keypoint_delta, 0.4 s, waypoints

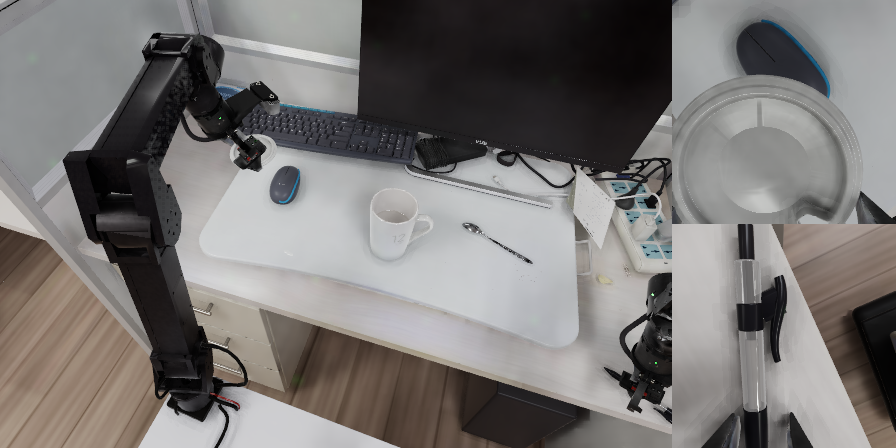R 501 741 223, 18 97 -18, -68 -1 -73, 25. L -176 558 598, 25 95 21, 65 0 -76, 87. Camera 754, 0 79 61, 100 0 0

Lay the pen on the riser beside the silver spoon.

R501503500486499483520500519 L592461423485495538538495476
